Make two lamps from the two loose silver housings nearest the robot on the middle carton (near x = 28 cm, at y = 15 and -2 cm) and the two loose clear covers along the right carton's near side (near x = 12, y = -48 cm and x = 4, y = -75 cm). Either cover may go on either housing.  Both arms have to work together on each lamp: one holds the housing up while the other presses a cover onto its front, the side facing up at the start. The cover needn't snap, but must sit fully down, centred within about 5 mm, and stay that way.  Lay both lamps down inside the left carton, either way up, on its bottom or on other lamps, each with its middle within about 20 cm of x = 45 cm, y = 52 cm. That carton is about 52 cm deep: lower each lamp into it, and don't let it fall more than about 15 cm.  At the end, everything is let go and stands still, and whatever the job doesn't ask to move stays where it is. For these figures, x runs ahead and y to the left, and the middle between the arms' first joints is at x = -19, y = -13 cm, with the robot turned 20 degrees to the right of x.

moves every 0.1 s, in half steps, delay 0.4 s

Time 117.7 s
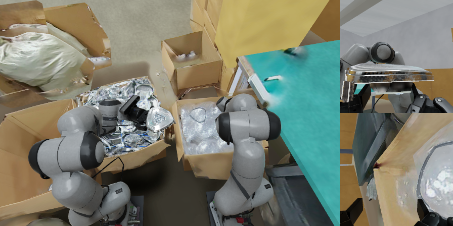C556 R635775386571560463446580525088e566645333 L482680358580466451447499415068e415633302

R483518504
R464512499503502494500
R446510496503502494500
R427510488503504494500
R410510479503504496500
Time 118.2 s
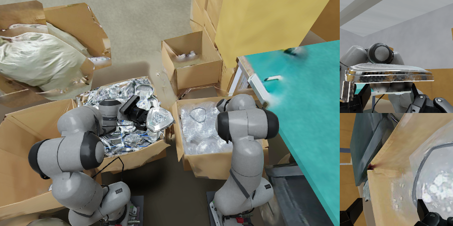C556 R635778385571560463445580524088e565647335 L482680357580466451447499415068e415633302

R401512472503506496500
R396512465502508498500
R406512464502508498500
R418514464502510498500
R444514470502510498500
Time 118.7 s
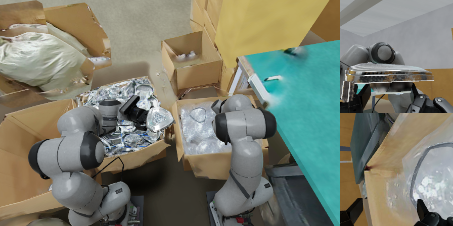C556 R625778386573559465446581523088e562646334 L482680357580466451447499415068e415633302

R464514473502510498500
R477494477502510498500
R483474479500510500500
R480458481504518501500
R478444487508526503500
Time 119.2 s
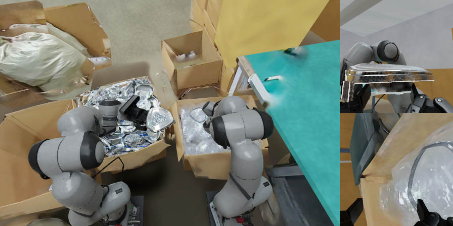C556 R614778384573559466446581523088e559644331 L482680357580466451447499415068e415633302

R473456492513538506500
R472472496517546508500
R476488501517552508500
R479500503517556507500
R479504505517558507500
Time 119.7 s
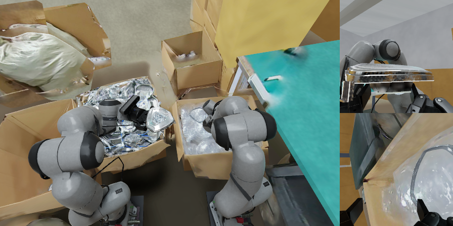C556 R611773382567563461446578532088e561642329 L482680358580466451447499415068e415633302

R479508509517558507500
R477510509517558507500
R476512511516558504500
R476514511515556506500
R476516513515556506500
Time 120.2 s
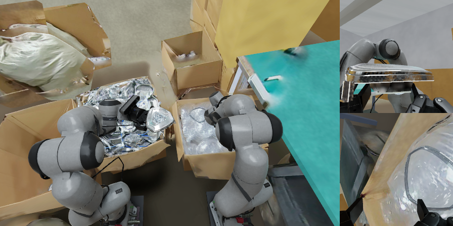C556 R608773382550573453451569554088e564641327 L482680358580466451447499415068e415633302

R474518514515556506500
R475518517517558507500
R473520518517558508500
R475520521517558508500
R475520521517556508500
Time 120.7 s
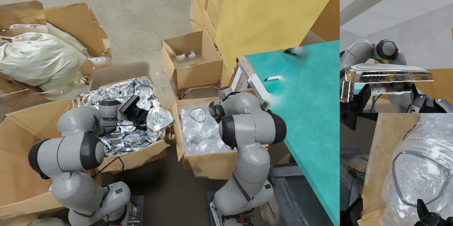C556 R604774383528582449468558575088e567641328 L482680358580466451447499415068e415633302

R475518521517552507500
R477516517513542506500
R480516511510534503500
R481520507508530503500
R479522505508528503500
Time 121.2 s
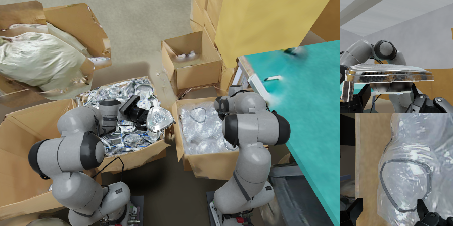C556 R601777385507588453489547587088e570641328 L482680358580466451448499415068e415633302

R481520503506524503500
R486514502502518502500
R488510500500514500500
R490508503500512500500
R490506503500510500500
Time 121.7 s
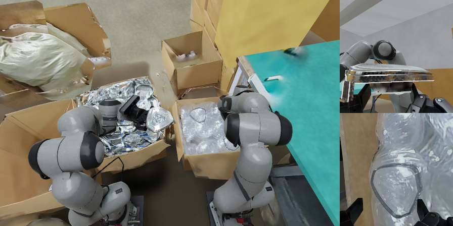C556 R599779386500590457499543590088e571641328 L482680358580466451448499415068e415633302

R490506503500510500500
R492506503500508500500
R494506501
R496506501
R498506502
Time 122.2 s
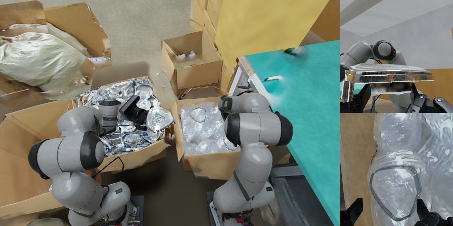C556 R598780386498591458502542591088e571641328 L482680358580466451448499415068e415633302

R500504502
hold
hold
hold
hold
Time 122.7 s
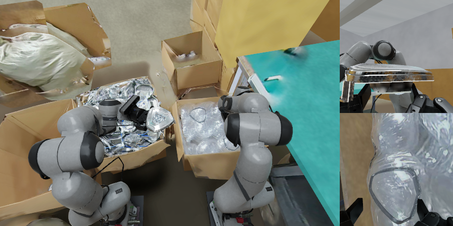C556 R598780386497591458504542591088e571641328 L482680358580466451448499415068e415633302

hold
R508512503500496500500
R515524506500490500500
R523534505500486500500
R527542506498484500500
R524538503498486500500
R520532505498488500500
R514522504498490502500
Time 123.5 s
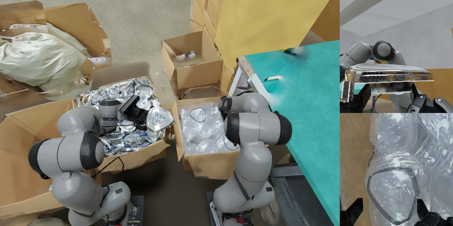C556 R598783387498591458503542591088e571642330 L482680358580466451448499415068e415633302

R510514503500490502500
R506508489500492502500
R504504472500492502500
R502506470500494502500
R502506470500494502500
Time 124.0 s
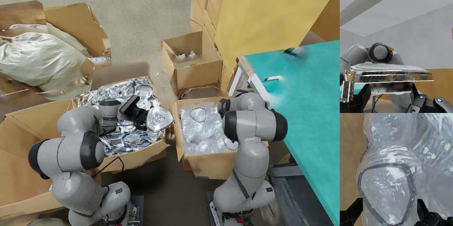C556 R601789387500591458501542591088e571645333 L482680358580466451448499415068e415633302

R501504476500494502500
R503504482502494502500
R501502480500494502500
R499504476500494502500
R498504469500492502500
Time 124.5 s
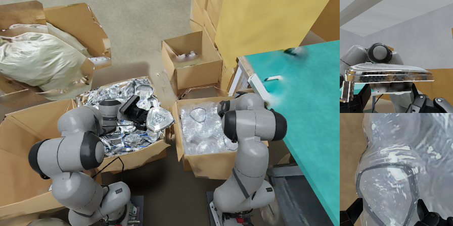C556 R601791385500590457500543590088e571645334 L482680358580466451448499415068e415633302

R495504463500494502500
R494502457500494502500
R491500450498492502500
R484498455498494502500
R479498463
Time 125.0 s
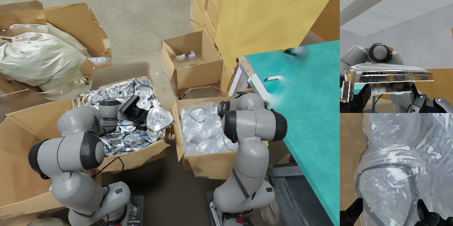C556 R601791384500591458501542591088e571645333 L482680358580466451448499415068e415633302

R472498468
R467498473498496500500
R471498476
R471498476
R473498478500500500500
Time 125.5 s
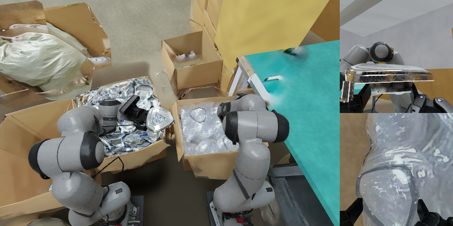C556 R599791381499591458500542591088e571644332 L482680358580466451448499415068e415633302

R473498478
R471498478
R469500479498502500500
R467500479
R473500480
